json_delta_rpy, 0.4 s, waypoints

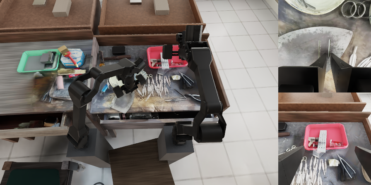R 357 -252 272, 75 -1 -66, -1 -100 0, 86. L 276 -2 24, 1 0 -100, 50 -87 1, 6. Camera -183 -35 836, 49 -2 -87, -4 -100 0

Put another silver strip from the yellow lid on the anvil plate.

{"right": {"rotation": {"roll": 0.0, "pitch": -0.1, "yaw": 0.1}}, "left": {"position": {"x": 2.9, "y": 2.9, "z": 6.5}, "rotation": {"roll": 0.0, "pitch": 0.0, "yaw": -0.4}, "grip": 0.09}}
